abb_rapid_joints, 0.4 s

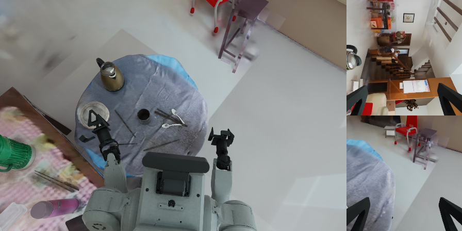R joints 31 -3 -3 126 -5 -25 1, 444 -248 207, 94 1 -35, 0 -100 -2, 89. L joints -29 -5 16 -144 88 -16 -18, 388 402 434, 84 53 11, -10 -4 99, 89. Camera 70 9 1403, 34 2 -94, 10 -100 2
T_ROB_R: MoveAbsJ [31.1,-2.8,-3.3,126.1,-4.5,-25.3,1.2], vmax, fine, tool0;
T_ROB_R: g_MoveTo 89.3;
T_ROB_L: MoveAbsJ [-29.4,-5.1,16.2,-143.9,88.1,-16.0,-18.3], vmax, fine, tool0;
T_ROB_L: g_MoveTo 89.0;

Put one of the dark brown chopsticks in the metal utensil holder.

T_ROB_L: MoveAbsJ [-32.7,-3.4,20.7,-153.5,88.6,-33.0,2.4], vmax, fine, tool0;
